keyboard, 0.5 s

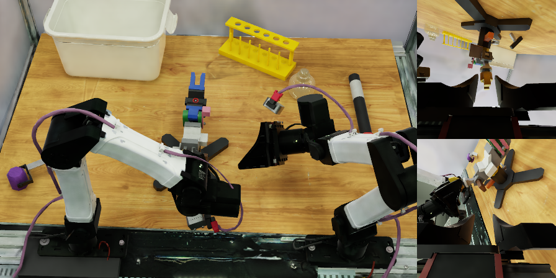R 91 1080 839, -93 34 15, 36 71 61, 43. L -52 1048 821, -3 58 82, -95 24 -20, 42. Camera 1199, 0 77 64, 100 0 0

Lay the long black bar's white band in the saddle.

R> d24 f3 w12 i1 e4 l3 z11 L> a1 r9 s9
